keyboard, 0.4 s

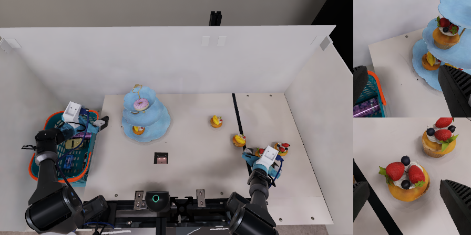R 404 874 312, 43 66 62, 82 0 -58, 93. L -352 728 453, 32 54 78, 92 1 -38, 92. Camera 935, 0 85 52, 100 -1 0

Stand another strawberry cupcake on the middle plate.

R> d11 f23 w14 k1 q1 x7
